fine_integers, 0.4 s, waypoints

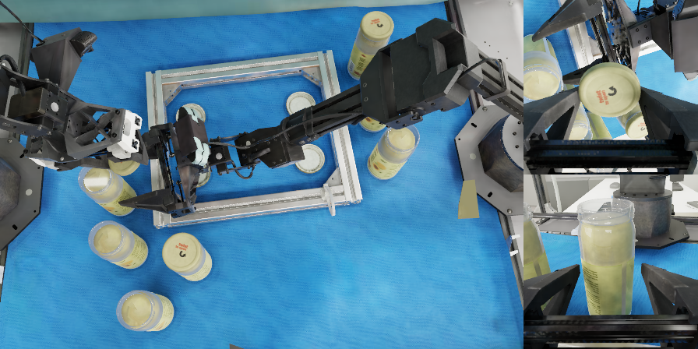R -13 205 83, -20 98 0, 98 20 -1, 62. L -18 173 195, -2 -38 -93, -7 -92 38, 52. Camera -255 -12 784, 32 -1 -95, -6 -100 -1
-1299,20469,8343,-10606,-12908,-10512,6167,-1773,17274,19484,27498,-1074,-54,5249

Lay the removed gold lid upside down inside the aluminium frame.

-187,6594,11877,-12905,-14254,-10441,6320,-1072,8917,20322,22618,-533,-13,4072
